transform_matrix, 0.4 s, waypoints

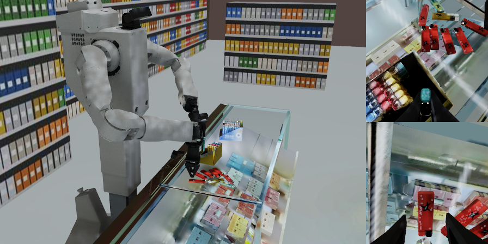R 458 -135 50, -4 0 -100, -23 97 1, 45. L 435 108 126, 52 -51 -69, -69 -72 1, 10. Camera 962 -1655 891, -32 88 -34, 94 34 0
right matrix: -0.973 -0.227 -0.035 0.458 -0.227 0.974 0.000 -0.135 0.034 0.008 -0.999 0.050; gripper: 0.045
left matrix: 0.500 -0.692 0.520 0.435 -0.470 -0.722 -0.508 0.108 0.727 0.009 -0.687 0.126; gripper: 0.010

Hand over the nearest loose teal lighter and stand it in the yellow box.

right matrix: -0.975 -0.221 -0.030 0.458 -0.221 0.975 0.001 -0.136 0.029 0.008 -1.000 0.049
left matrix: 0.501 -0.688 0.525 0.439 -0.465 -0.726 -0.507 0.106 0.730 0.010 -0.684 0.116; gripper: 0.000
